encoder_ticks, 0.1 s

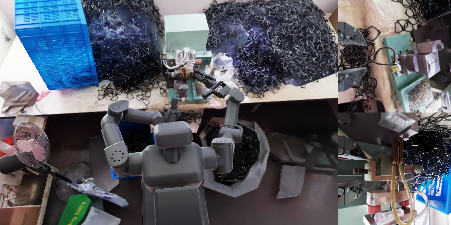R joints -37 -24 -9 -59 66 -58 16, 675 -222 311, 77 63 -9, 7 5 100, 45. L joints -82 22 -113 -110 115 -6 67, 468 -57 140, 66 -18 -73, -27 -96 0, 47. Camera -192 14 1348, 47 -2 -88, -6 -100 -1
1630,1779,1941,1376,2795,1393,2235,45,1114,2299,758,797,3353,1982,2810,47

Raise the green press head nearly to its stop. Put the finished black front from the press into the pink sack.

1630,1779,1941,1376,2795,1393,2235,46,1111,2317,746,793,3344,1994,2786,5
